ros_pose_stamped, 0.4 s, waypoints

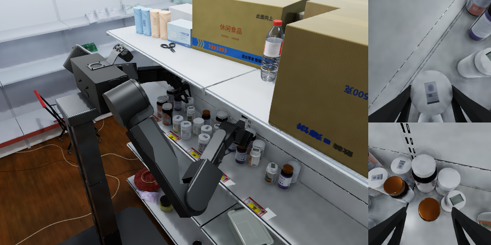R 464 -302 136, 71 19 -68, 25 -97 -1, 65. L 540 190 81, 35 -51 -79, -82 -57 1, 53. Camera -298 -921 870, 49 67 -56, 81 -59 0
right_pose: {position: {x: 0.4635, y: -0.3019, z: 0.1359}, orientation: {x: -0.909, y: -0.112, z: -0.397, w: 0.055}}
right_gripper: {position: 0.0646}
left_pose: {position: {x: 0.5403, y: 0.1901, z: 0.0809}, orientation: {x: 0.837, y: -0.438, z: 0.288, w: 0.155}}
left_gripper: {position: 0.0525}

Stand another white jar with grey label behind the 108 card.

right_pose: {position: {x: 0.5248, y: -0.4439, z: 0.1381}, orientation: {x: -0.924, y: -0.083, z: -0.372, w: 0.037}}
right_gripper: {position: 0.0656}
left_pose: {position: {x: 0.4914, y: 0.1722, z: 0.1756}, orientation: {x: 0.825, y: -0.456, z: 0.291, w: 0.165}}
left_gripper: {position: 0.0117}
